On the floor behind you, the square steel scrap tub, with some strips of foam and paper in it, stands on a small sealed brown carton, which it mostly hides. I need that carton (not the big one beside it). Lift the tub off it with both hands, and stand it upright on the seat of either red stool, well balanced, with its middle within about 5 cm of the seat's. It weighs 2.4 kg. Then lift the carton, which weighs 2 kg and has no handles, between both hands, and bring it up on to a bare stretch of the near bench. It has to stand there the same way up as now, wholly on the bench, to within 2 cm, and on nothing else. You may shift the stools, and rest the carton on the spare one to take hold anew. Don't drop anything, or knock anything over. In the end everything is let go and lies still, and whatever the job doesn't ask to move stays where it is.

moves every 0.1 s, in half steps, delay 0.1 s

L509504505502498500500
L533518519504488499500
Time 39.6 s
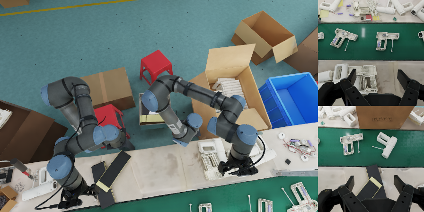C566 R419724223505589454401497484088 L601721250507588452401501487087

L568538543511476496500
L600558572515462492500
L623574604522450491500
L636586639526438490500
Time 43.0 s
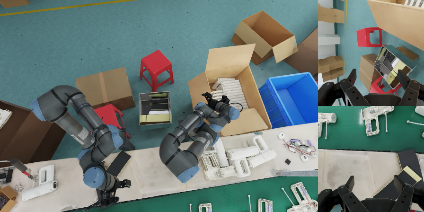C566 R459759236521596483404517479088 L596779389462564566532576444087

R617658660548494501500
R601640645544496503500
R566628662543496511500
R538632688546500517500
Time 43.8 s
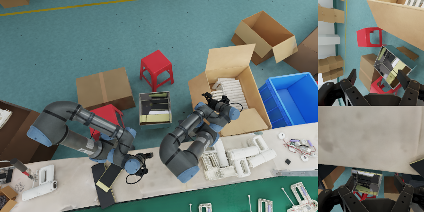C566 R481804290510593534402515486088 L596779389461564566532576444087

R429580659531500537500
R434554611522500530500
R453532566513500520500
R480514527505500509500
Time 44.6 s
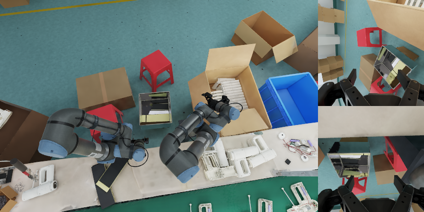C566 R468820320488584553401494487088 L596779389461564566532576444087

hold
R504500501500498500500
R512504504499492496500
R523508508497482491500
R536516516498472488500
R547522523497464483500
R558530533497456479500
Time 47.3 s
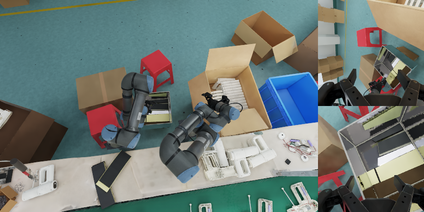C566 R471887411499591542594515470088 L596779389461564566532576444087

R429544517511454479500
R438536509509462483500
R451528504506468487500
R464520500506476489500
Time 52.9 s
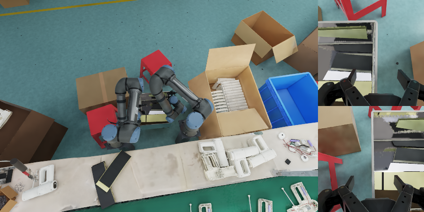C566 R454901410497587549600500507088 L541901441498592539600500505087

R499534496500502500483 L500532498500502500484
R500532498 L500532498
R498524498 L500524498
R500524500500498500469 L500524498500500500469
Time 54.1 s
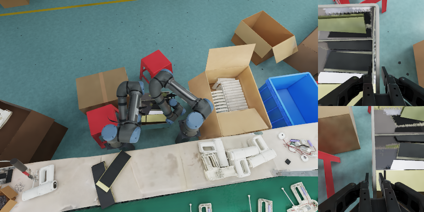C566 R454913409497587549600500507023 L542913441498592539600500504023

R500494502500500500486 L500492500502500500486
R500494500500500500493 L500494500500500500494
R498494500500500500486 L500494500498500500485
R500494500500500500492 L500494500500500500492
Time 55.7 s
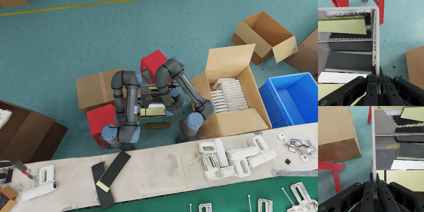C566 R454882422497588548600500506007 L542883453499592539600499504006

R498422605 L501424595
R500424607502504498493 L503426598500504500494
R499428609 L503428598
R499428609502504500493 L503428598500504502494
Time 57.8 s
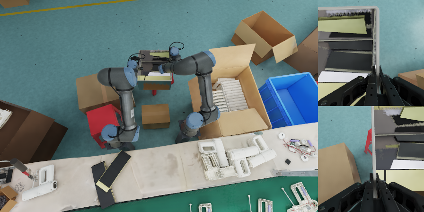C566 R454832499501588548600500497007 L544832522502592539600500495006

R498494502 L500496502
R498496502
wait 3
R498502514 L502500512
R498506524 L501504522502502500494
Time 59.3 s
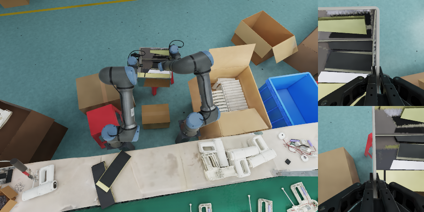C566 R454833510502587549600500496007 L544834531502592540600500494006

R501512533500502500493 L504510529498502500494
R501514531 L504510527
R499512530 L504510529
R499514530 L502510529
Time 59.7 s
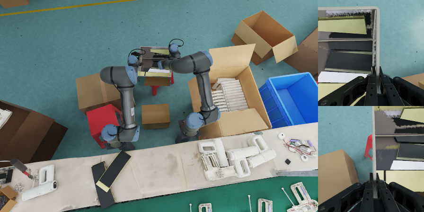C566 R454835515502587549600500495007 L544836536503592539600500493006

R499512532 L502510529500502500494
R500512524 L503508521
R499510522500502500493 L501510522
R500512524 L502510525
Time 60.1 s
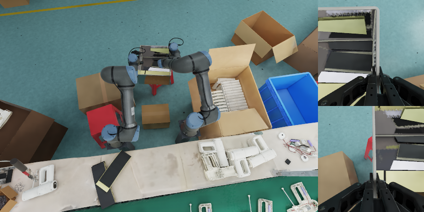C566 R454836520502587549600500495007 L544837541503592539600500492006

R499512532 L502510529
R501512533 L504510529
R499512530 L502510529500502500494
R499514530498502500493 L502510529
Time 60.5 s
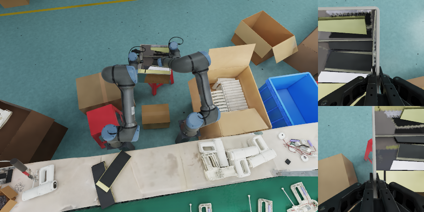C566 R454838525503587549600500494007 L544838545503592539600500492006

R499514530 L502510529
R500512524 L503508523
R501510522 L503508523
R500512524 L503508523
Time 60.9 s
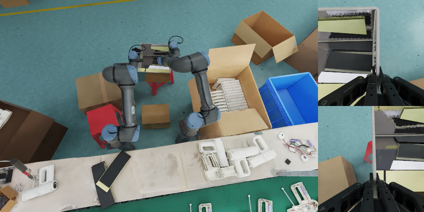C566 R454839531503587549600500493007 L544840550503592539600500492006

R501512531 L504510529500502500494
R501512531 L504510529
R501512531500502500493 L503510531
R501512531 L503510531
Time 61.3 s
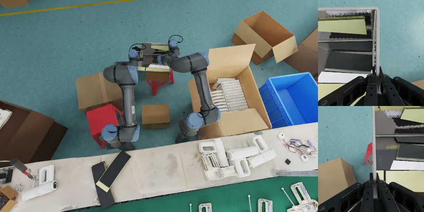C566 R454841537503587549600500493007 L544842555504592539600500491006

R501514531 L504510529
R498512524 L501508520
R498512524 L501508522
R500512526 L502508525500502500494
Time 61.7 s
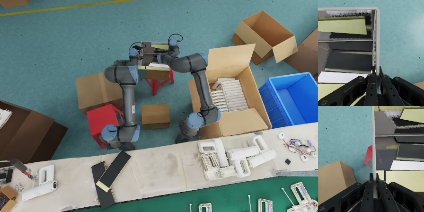C566 R454842542504587549600500492007 L545843560504592539600500491006

R499512532 L501510531
R501512531 L504510529
R501512531 L503510531
R501512531500502500493 L503510531
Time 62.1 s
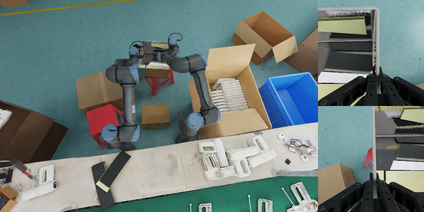C566 R454844547504587549600500492007 L545844565504592540599500490006

R501512531 L503510531
R501510522 L503508523
R498510524 L501508522
R500512524 L503510523
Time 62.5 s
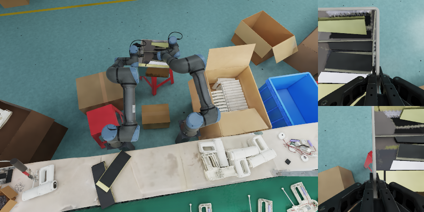C566 R454845552504587549600500491007 L545846570504592540599500490006

R499514532 L501510531500502500494
R499514530 L501510531
R501514531 L503510531
R501514531 L501510531
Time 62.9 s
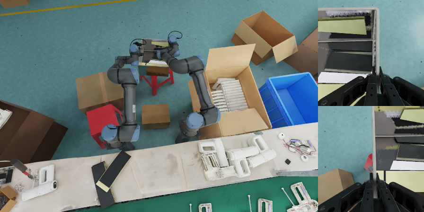C566 R454847558504587549600500491007 L545848575504592540599500489006

R501514531 L504510529
R501510522 L503508523
R501512522 L503510523
R500516524498502500493 L502512525
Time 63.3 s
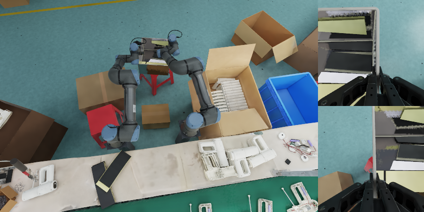C566 R454848563504587549600500491007 L545849580504592540599500489006

R501518531 L504514529
R502518529 L504516529
R500518528 L502516529
R500518528 L502516529
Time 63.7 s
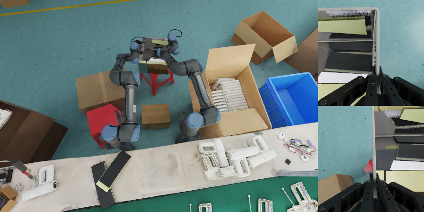C566 R454850568505587548600500491007 L545851585505592540599500489006

R500518528 L502516529
R501514520 L501510520
R501516508 L502512510
R500520500 L502516500
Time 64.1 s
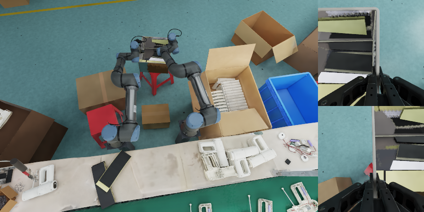C566 R454853573505587548600500491007 L545854590505592540599500489006

R500522498 L502520500
R500522500 L502518500
R500516500 L502514500
R500516500 L502512500
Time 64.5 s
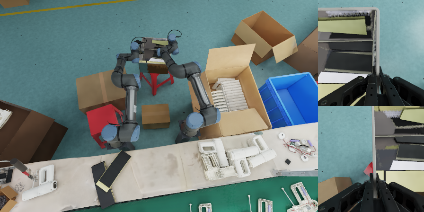C566 R454856573505588548600500491007 L545857589505592539599500489006

R500512500 L502508502
R500512498 L502510500
R500510498500500500530 L502508500498502500530
R500508498500500500530 L502508498498502500530
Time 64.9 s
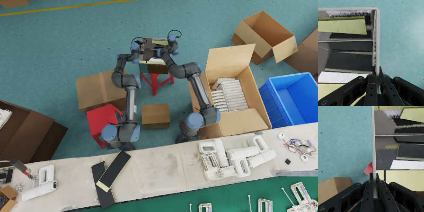C566 R454857573505587548600500491007 L545858590504592540599500489006

R500506498500500500540 L503508496498502500540
R501504496498500500540 L501508496500500500540
R501488494498500500540 L503482492500500500540
R501468492498500500540 L505452491500500500540
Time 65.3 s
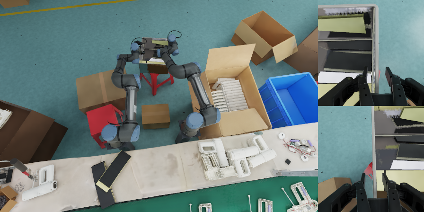C566 R454857573505587549600500491047 L546858590505592539599500488048

R503440478500500500535 L520420465498500500534
R504426462500500500523 L531406446500500500522
R507422444500500500511 L542402424506488499510
R508426436 L545408420514476500500
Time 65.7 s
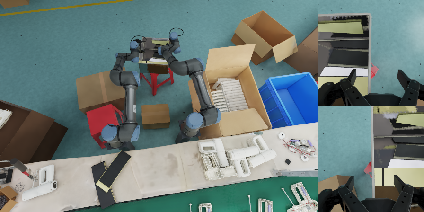C566 R454847568505587548600500491088 L549845583505592540599500489088

R510452449 L534438436512474500500
R507470467 L520462461508484501500
R507486481 L511480479504490499500
R505486479 L514482476504492499500
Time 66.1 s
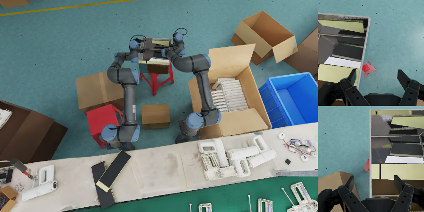C566 R455838560505587548600500491088 L555834573499589546600500502088

R505486481 L512480478504492499500
R505486481 L512480476504492501500
R505486481 L512480478506490501500
R505486479 L512480476504490501500
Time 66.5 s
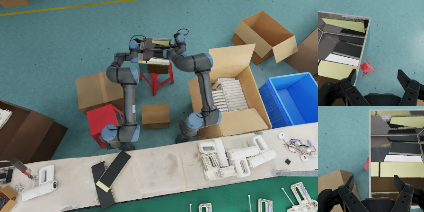C566 R455835557505587548600500491088 L557830569497587548600499507088

R505486479 L512482478504492501500
R505486479 L512482476504492501500
R505486479 L514482476506492499500
R505488479 L512480476504490499500
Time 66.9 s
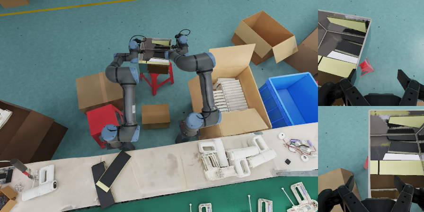C566 R456832553505587548600500491088 L560827565495586551599499512088

R505488479 L512480476504492499500
R505488479 L512482476504492501500
R505486479 L514482476504492501500
R505488481 L514482478504490501500
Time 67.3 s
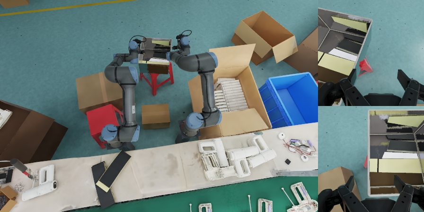C566 R456830550505587548600500491088 L562823560492584553598498517088

R505488479 L512482476504490501500
R505488479 L512484476504492501500
R506488477 L512482476504492499500
R505488479 L514482476504492499500
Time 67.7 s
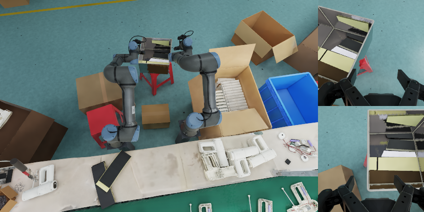C566 R456828546505587548600500491088 L564821557489583554597498522088

R505488479 L512482474506490499500
R505486479 L512482474506492501500
R505488479 L512482474504492501500
R505488479 L512482476504492501500
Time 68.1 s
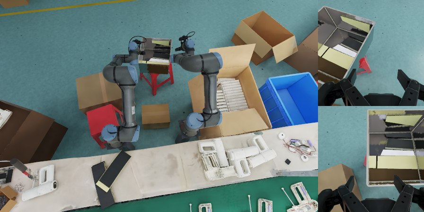C566 R457825542505587548600500491088 L567817552487581557596496528088

R505490479 L514484476504490501500
R506488477 L512484476504490499500
R506488477 L514482476504492499500
R505488479 L512482476504492499500
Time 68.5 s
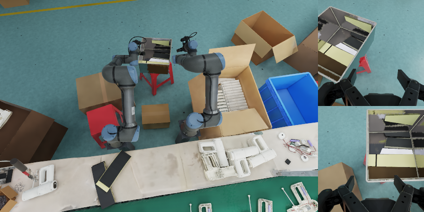C566 R457823539505587548600500491088 L569814548483580558594495533088

R505488479 L514482476504492501500
R505488479 L512482474504490501500
R506488477 L512482474504490501500
R505490479 L512484476504492501500
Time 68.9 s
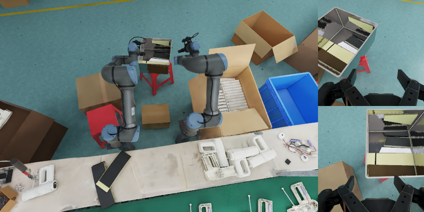C566 R457820535505587549600500491088 L571810543480578559592494538088

R505490479 L512484476504492501500
R505490479 L514484476506492499500
R506488477 L514482474506490499500
R506488477 L512482476504492499500
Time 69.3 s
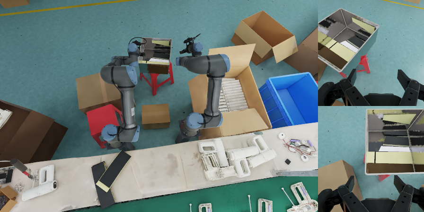C566 R458818531505587549600500491088 L574807539477576561590493543088

R506488477 L512482474504492501500
R505488479 L512484476504492501500
R505488479 L514484474504490501500
R505490479 L512484476504490501500
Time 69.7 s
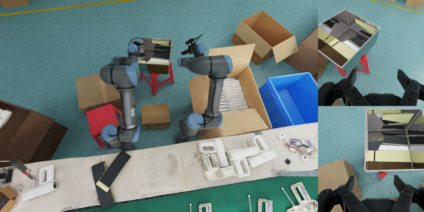C566 R458816527505587549600500491088 L576804535474574562588491547088

R506490477 L512482476504492499500
R506490477 L512482476504492499500
R505488479 L512482476504492499500
R505488479 L514484474504490501500
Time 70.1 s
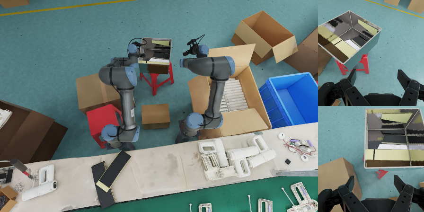C566 R459813524505587549600500491088 L579801530471573562585489552088

R505488479 L512484474504490501500
R506488477 L514482474504490501500
R504490476 L512482476506492501500
R503490478 L512484476506492501500
